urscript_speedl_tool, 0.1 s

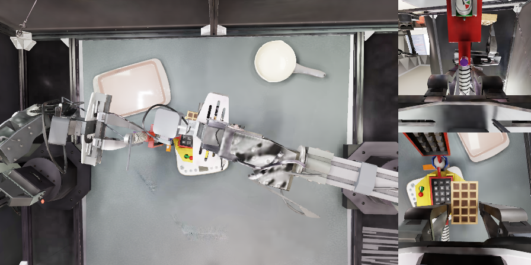R -24 596 4, -28 95 15, 20 -9 98, 43. L -156 508 -23, 98 2 -19, 19 -3 98, 19. Camera 773, -6 100 -3, 100 6 0

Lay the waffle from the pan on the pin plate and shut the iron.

speedl(in_tool([0.009, -0.055, 0.010, -0.04, -0.03, -0.10]), a=5) # right
rq_move(79) # right
speedl(in_tool([0.002, 0.003, -0.036, -0.01, -0.20, -0.02]), a=5) # left
rq_move(192) # left
